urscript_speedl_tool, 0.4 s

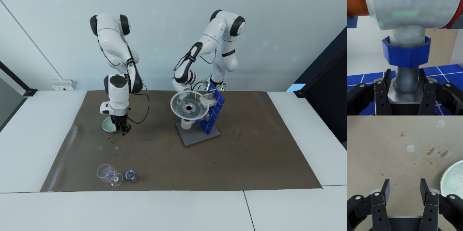R -295 728 409, -19 96 -19, -80 -5 59, 50. L 199 718 513, 49 14 -86, -3 99 14, 50. Camera 878, 2 81 59, 100 -2 0

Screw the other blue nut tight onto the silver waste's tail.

speedl(in_tool([0.055, 0.014, 0.149, -0.10, 0.09, 0.46]), a=5) # right
rq_move(109) # right
speedl(in_tool([0.000, 0.000, 0.000, 0.00, 0.00, -0.01]), a=5) # left
rq_move(109) # left
